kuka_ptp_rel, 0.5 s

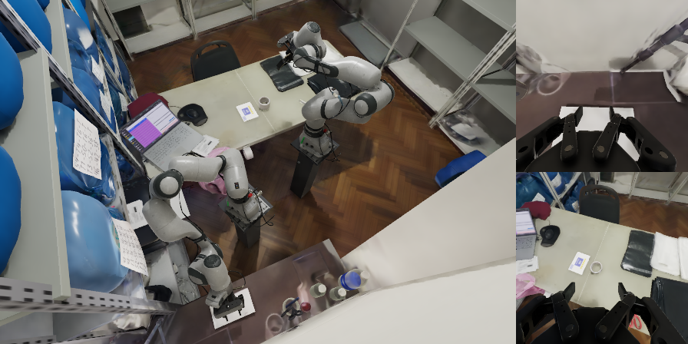R joints -1 -65 -10 -163 -6 126 -7, 344 -373 389, 47 1 -88, 2 -100 -1, 89. L joints -122 -61 -117 -129 -114 159 46, -430 735 69, -54 24 -81, 38 92 1, 60. Camera -511 654 1440, 35 -34 -87, -69 -72 0

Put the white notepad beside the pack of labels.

L: PTP_REL {A1 4.55, A2 -1.98, A3 -1.00, A4 4.68, A5 2.00, A6 -0.93, A7 -1.14}
L: GRIP(60.2)
